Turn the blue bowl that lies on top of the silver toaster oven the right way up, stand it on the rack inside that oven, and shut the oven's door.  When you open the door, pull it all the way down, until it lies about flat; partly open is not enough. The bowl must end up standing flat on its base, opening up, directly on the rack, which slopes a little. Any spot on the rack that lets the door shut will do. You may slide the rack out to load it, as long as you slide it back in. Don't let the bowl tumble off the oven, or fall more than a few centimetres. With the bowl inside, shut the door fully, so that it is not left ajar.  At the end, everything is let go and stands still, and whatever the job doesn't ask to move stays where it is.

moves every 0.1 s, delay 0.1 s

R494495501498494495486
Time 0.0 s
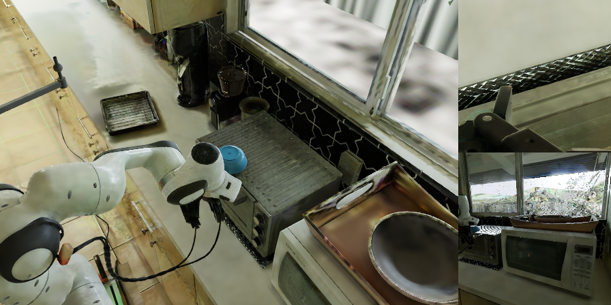C544 R488752450501596527461475589088e399653358

R488491502496488490486
R483486503494482486476
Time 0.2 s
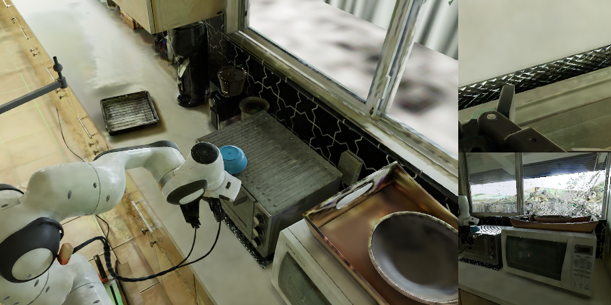C544 R488752451502596527459477588080e399653358

R480482502494479483486
R481481501494478482473
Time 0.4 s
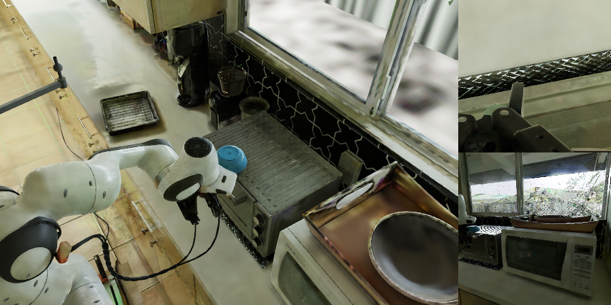C544 R485751452505597524451482585069e397654358

R482481500494478481482
R486481502494478480478
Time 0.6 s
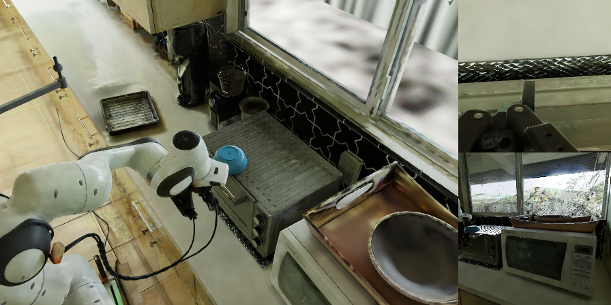C544 R482748453511597522441489580057e394654356

R488482504493478480485
R490482506493478481494
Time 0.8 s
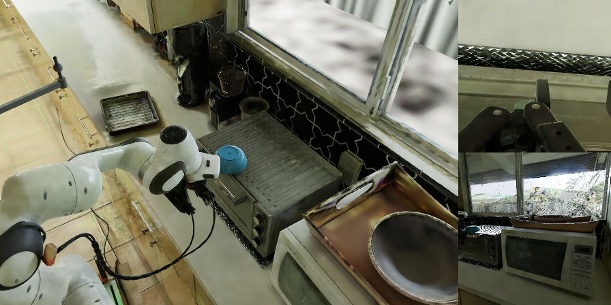C544 R480745454517596520432497573041e391655354

R492482508493478481500
R493481510494478481500
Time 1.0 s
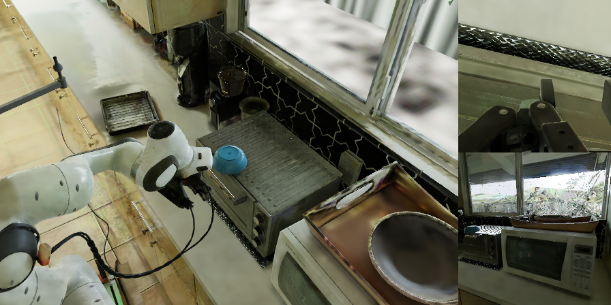C544 R478743456524595519425506565038e388656352

R494480511494478481500
R493480511493478481500
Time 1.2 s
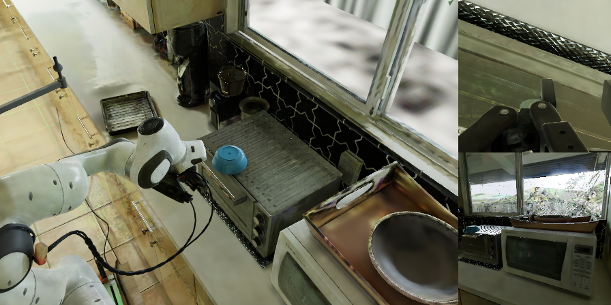C544 R477740458530594519419514557038e387657352

R493480511493477481500
R493480512493477482500
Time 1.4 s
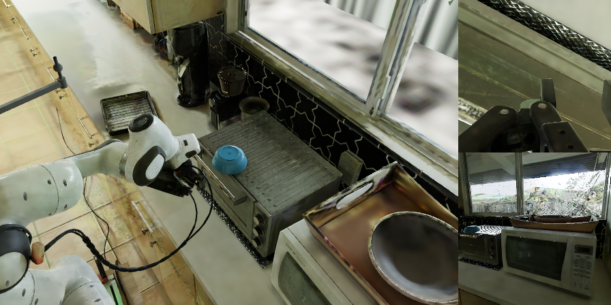C544 R476737461536591519415523547038e385657351

R493480512493477482500
R493480512493478482494
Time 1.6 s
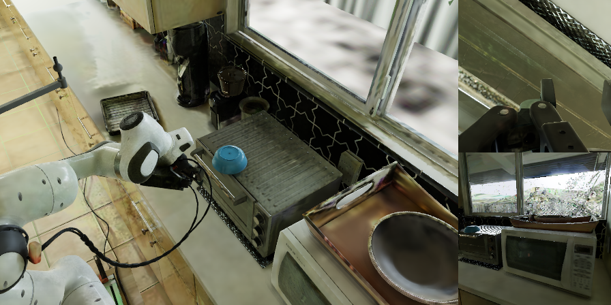C544 R474734463541589520413532537038e384658350

R493480513493478481494
R493482513493478481500
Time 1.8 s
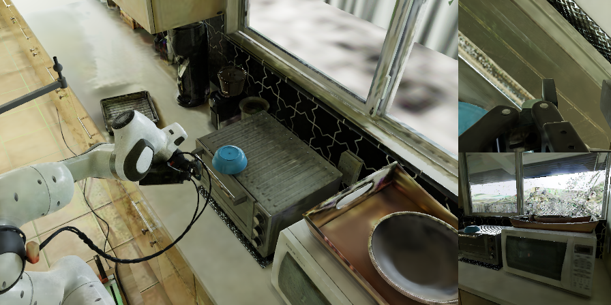C544 R473732465546586522412540526034e383659349

R493483513493477481500
R495484514493477481500
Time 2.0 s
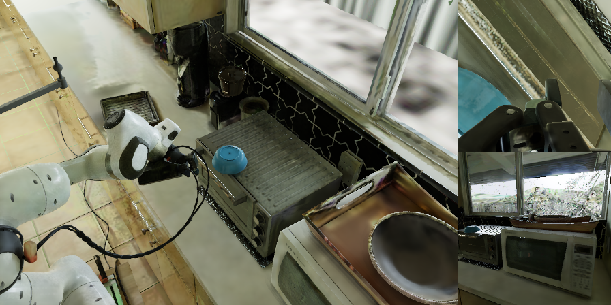C544 R472729468551582524414549515032e382659348

R496484515493477481500
R498484516493478482500
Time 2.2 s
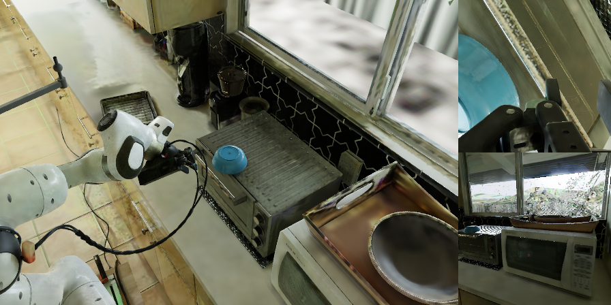C544 R471727471555579528418556504032e381659348

R499485517493478482500
R501486518493479483500
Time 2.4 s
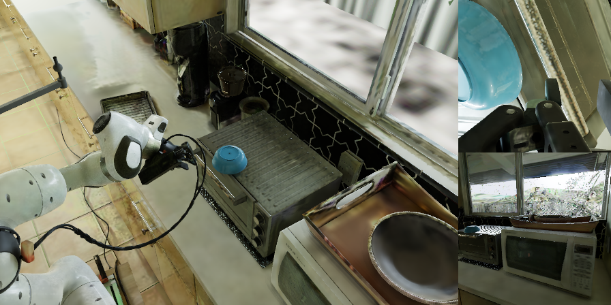C544 R470725474559575531423563494032e381660348

R502488517493481484500
R503491515494484486500
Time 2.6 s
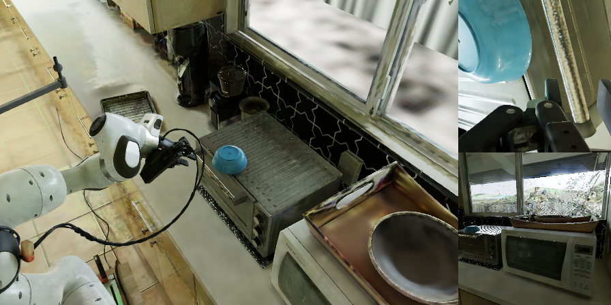C544 R470723476561571535429569484032e381660348

R504494510496489490500
R505496509497491492500
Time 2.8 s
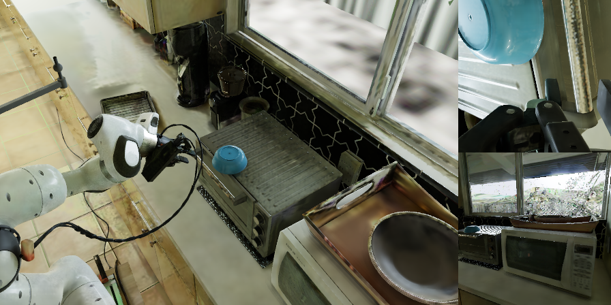C544 R470721478563568538435572478032e381660349

R505496509497491493500
R505495510497491492500
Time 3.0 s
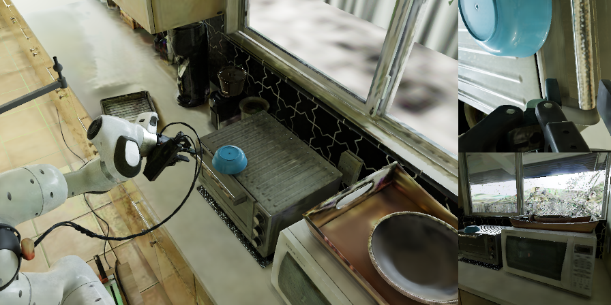C544 R470721480563567539438574474032e381659349

R505495510497491492500
R505495510497491492500
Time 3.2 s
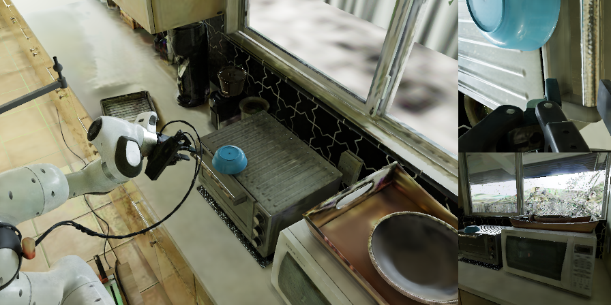C544 R470720481564565541441576471032e381659350

R505496509497492493500
R504497506498495495500
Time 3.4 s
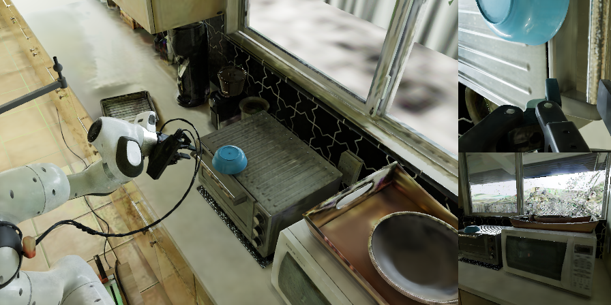C544 R470720482564564543445577468032e381659350

R504498504498496497500
R503497503499497497500
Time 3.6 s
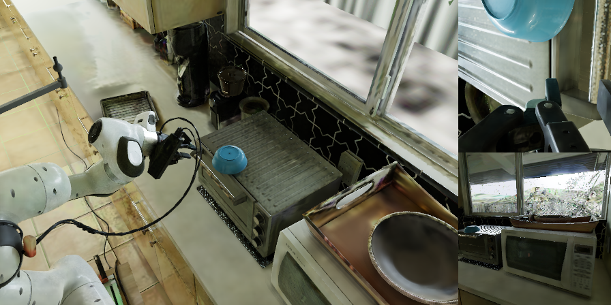C544 R470720483564563543447578466032e381659351

R503497503499498498500
R503497503
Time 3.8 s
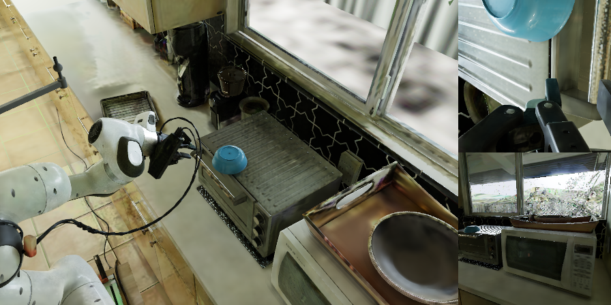C544 R470720483564563544447578466032e381659351

R503497502
R502498502
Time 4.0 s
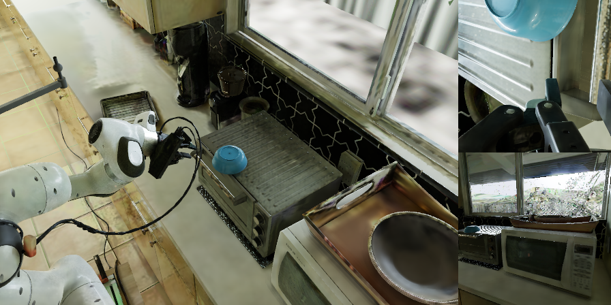C544 R471720483564563544448578465032e381659351

R501498502
R500499502
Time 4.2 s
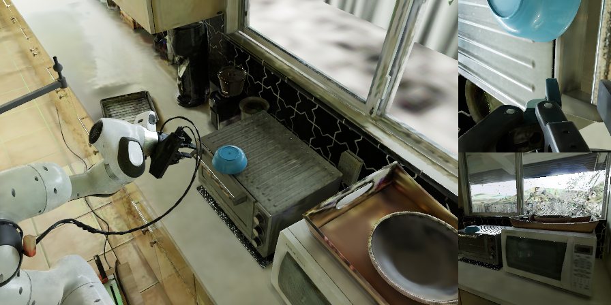C544 R471720483565562544449578465032e381659351

R500499502
hold
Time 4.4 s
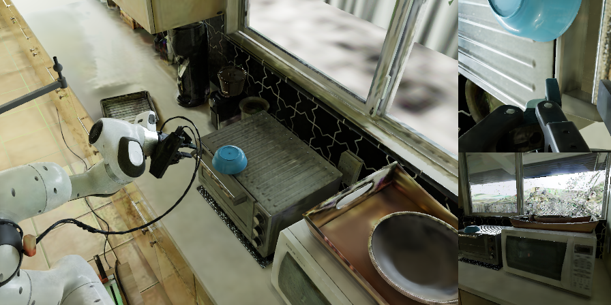C544 R471720483565562544449578464032e381659352

hold
hold
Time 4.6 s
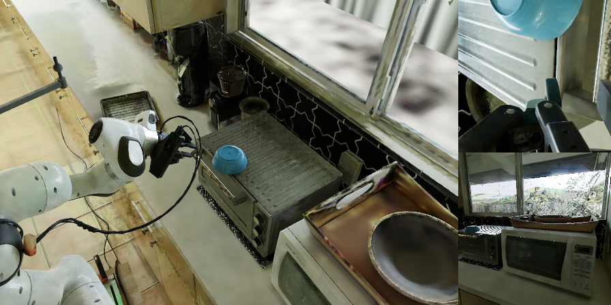C544 R471719483565562544449578464032e381659352

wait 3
R506506505
R512512512
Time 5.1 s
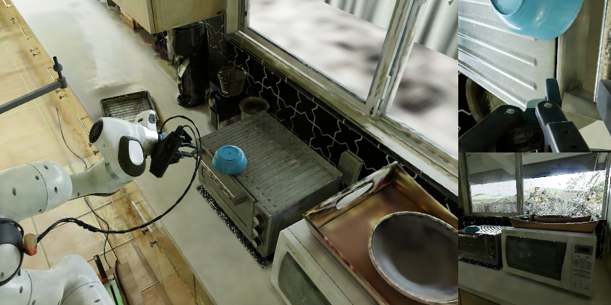C544 R471719484565562544449578464032e381659352

R518519518
R522523522
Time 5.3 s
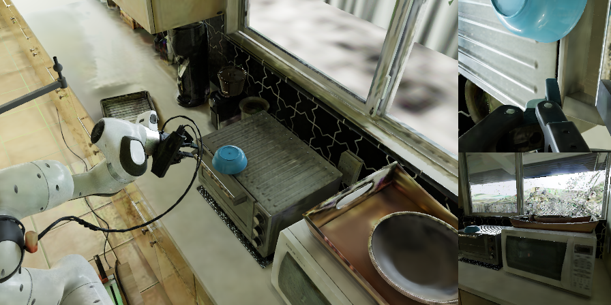C544 R473721485565562544450578463032e382658355

R524525524
R524524524503501502500
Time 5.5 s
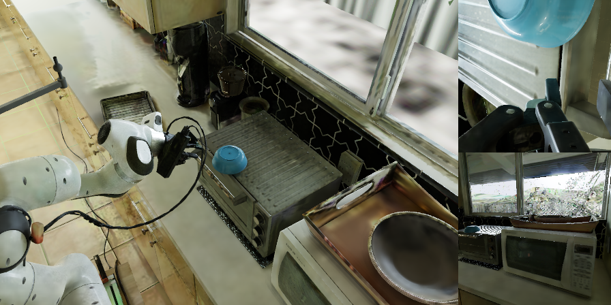C544 R476724487566562543451578462032e383657360

R518520519503501502500
R510517514502501503500
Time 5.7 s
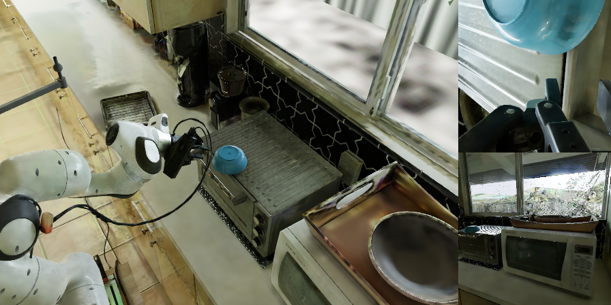C544 R480728490566562543451578462032e386656366

R497512505502501503500
R486510498501501504500
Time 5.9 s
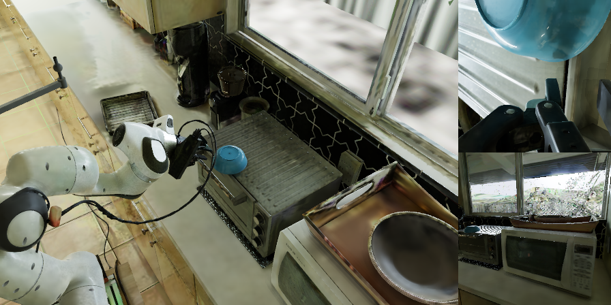C544 R483730492565563543450578462032e388656369

R475513488500501505500
R465519481498502507500
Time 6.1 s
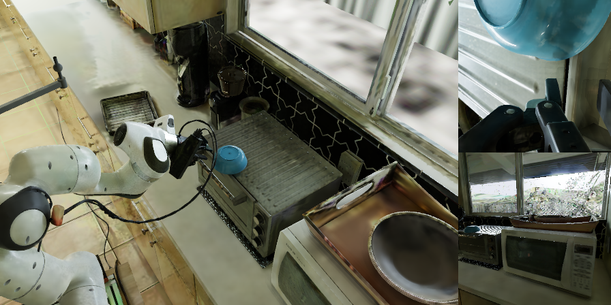C544 R482731492564563544450578462032e389655369

R459529472495503508506
R455536467493504508506
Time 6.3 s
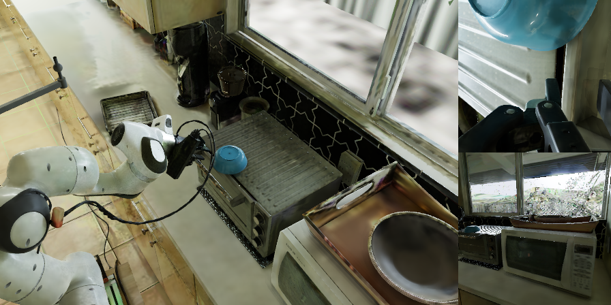C544 R479731492563564543448576462033e389655367

R464532470494503506500
R467534468494503505500
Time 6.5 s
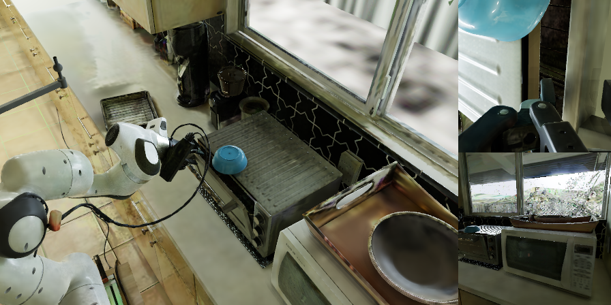C544 R474735489561567541445574461038e388655364

R469536467495504504500
R476530471496504503500
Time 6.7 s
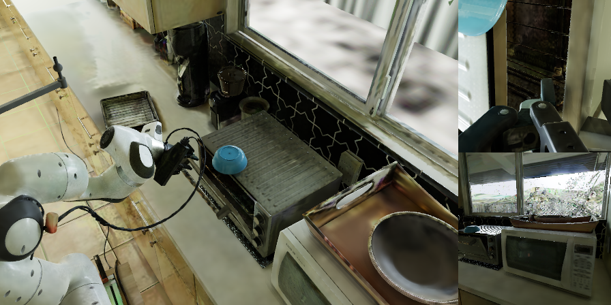C544 R470739487560569539444572459038e387656362

R475534471496505503500
R475538471497506502500
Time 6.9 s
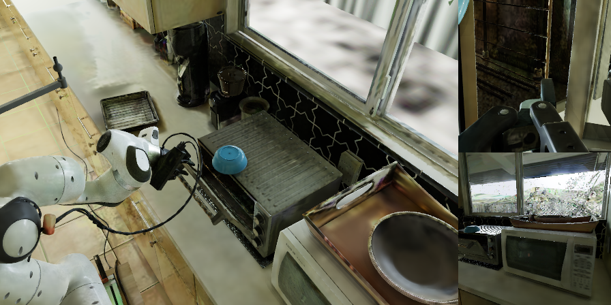C544 R466743484560571537444570457038e385656361

R479531475498506502500
R480535475498506502500
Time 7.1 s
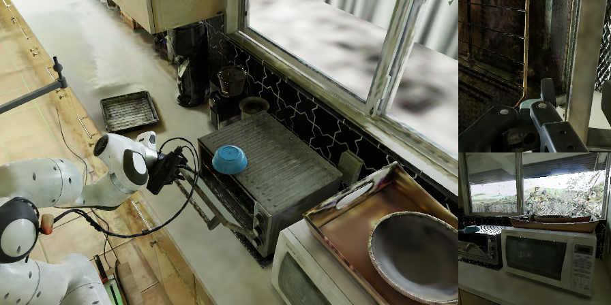C544 R463748482559572536443569456038e384657361

R482538476498506501500
R482542476498506501500
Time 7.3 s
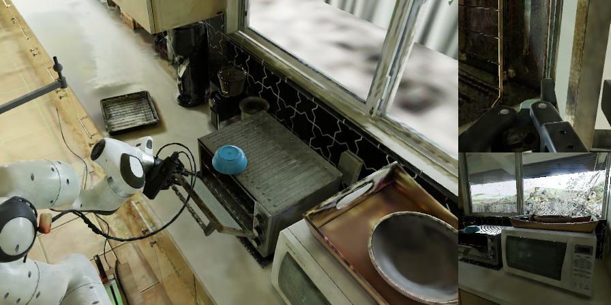C544 R461752480559573534442568455038e383657361

R483544476498506500500
R482542476499505500500
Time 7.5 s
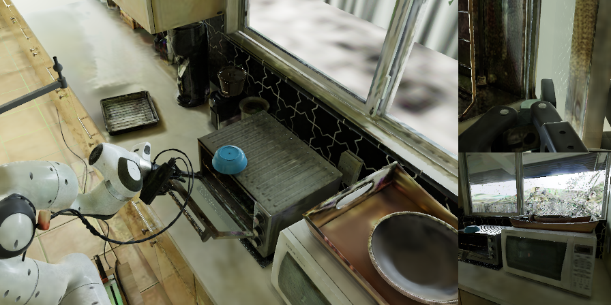C544 R458758478559574531440567455038e382658363

R481539476499505500500
R481537477499505500500
